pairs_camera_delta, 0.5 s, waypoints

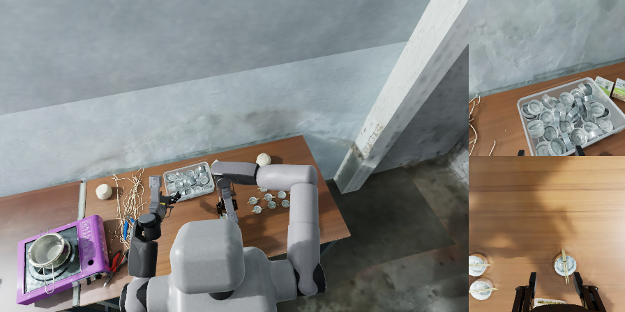R -29 252 1269, 7 67 74, -98 20 -9, 50. L -291 169 1257, 6 -32 95, 100 2 -5, 70. Camera 1269, -3 -56 -83

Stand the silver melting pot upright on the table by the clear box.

R: position x=+37 y=-27 z=-26 rotation rx=+0.7 ry=-0.1 rz=+0.3 grip=+1
